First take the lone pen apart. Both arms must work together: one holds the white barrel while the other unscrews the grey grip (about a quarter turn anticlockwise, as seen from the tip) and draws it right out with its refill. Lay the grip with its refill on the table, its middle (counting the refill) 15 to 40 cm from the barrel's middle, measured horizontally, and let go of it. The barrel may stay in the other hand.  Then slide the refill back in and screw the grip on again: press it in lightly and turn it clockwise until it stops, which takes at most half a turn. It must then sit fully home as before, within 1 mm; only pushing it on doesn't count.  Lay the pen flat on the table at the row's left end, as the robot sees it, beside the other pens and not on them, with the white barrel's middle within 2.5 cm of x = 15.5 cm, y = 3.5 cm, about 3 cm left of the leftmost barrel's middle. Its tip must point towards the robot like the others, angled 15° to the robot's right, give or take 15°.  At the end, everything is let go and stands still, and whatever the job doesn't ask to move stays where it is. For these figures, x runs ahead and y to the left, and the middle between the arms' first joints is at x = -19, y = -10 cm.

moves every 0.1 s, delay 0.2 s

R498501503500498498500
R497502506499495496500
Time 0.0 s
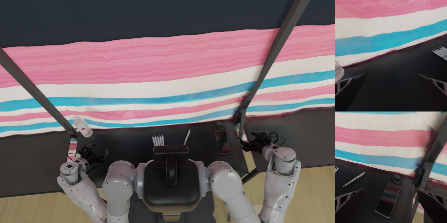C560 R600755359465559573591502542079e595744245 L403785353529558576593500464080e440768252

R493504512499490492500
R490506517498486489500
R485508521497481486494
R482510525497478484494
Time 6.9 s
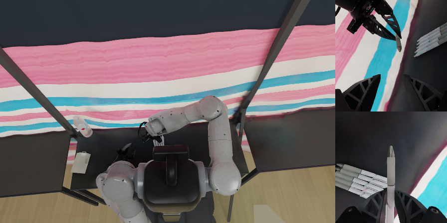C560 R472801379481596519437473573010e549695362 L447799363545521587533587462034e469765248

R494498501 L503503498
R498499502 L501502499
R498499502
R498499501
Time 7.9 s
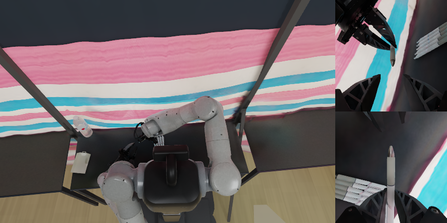C560 R468800378480596521439471574010e544693362 L449799363546520587530588464034e466765247

L513499511500502500494e480499495
L519502510499503501492
L520501513500502500495
L517498514e488501500
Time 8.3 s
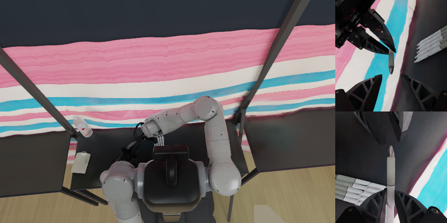C560 R467800378480596521439471574010e544693362 L454800367548521585529588463027e462765246

L514498512e481499497
L511501505
L508500503
L503499502500500501475e485497496
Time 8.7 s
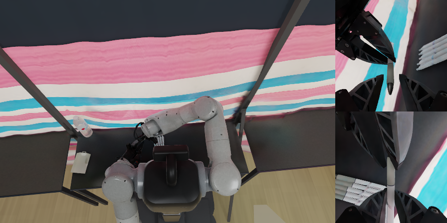C560 R467800378480596521439471574010e544693362 L459800371548520585529588463024e459765246

L501498502500500500475e480496495
L501501499499501501489
L501501499500500500490
L501501499500500500490
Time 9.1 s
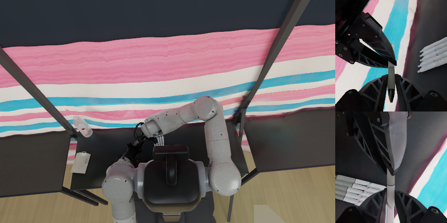C560 R467800378480596521439471574010e544693362 L460800372548520585529588463010e455765245

L501501499499500500490
hold
L501501499497500498490
L501501499494500495490
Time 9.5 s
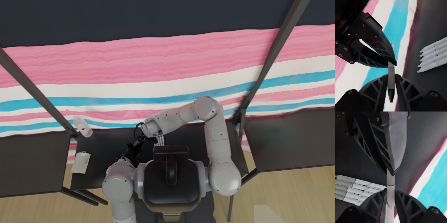C560 R467800378480596521439471574010e544693362 L460800372548520585529588463010e455765245

L501501499487501491490
L501501500482501488490e475499502
L501500500480501487490
L501500500479501486490
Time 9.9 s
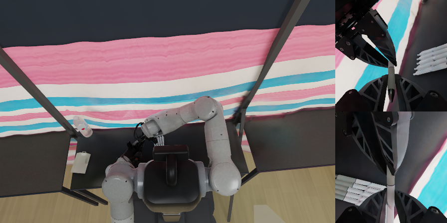C560 R467800378480596521439471574010e544693362 L460800372550525583539578452010e451765245

L500500500478501486490
L500500500478501486490
L500500500479501486490
L499500500479500485490
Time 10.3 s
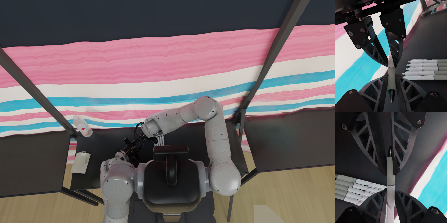C560 R468800378480596521439471574010e544693362 L461800372559538571556544430010e441766249

L499500500478500485490
L499500500478500485490
L499500501478500485490
L499500501478500484490
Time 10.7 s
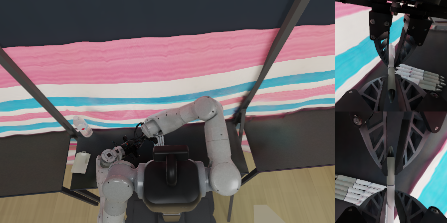C560 R468800378480596521439471574010e544693362 L461800372568542560562511422010e435769256

L499500500479501484490
L499500500479500484490
L499500501478500485490
L499500501479500485490e477495520
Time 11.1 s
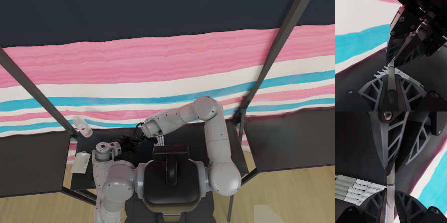C560 R468800378480596521439471574010e544693362 L460800371579541547559472425010e429771265

L498500500484500489490e476492513
L497501497488501492490
L497501498493500496490
L497501498497500499490
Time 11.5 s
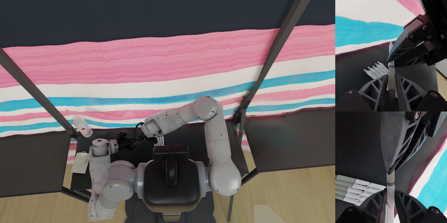C560 R467800378480596521439471574010e544693362 L460800371586535537551443436010e422770271

L498501499e489493499
Le490494499
L500502499
hold
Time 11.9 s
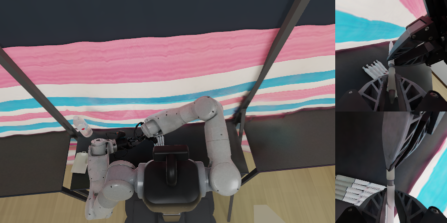C560 R467800379480596522439470573010e544693362 L459800371587534536549439438010e420768272

L496501496
L492501494
L484501488
L478501484e482483488
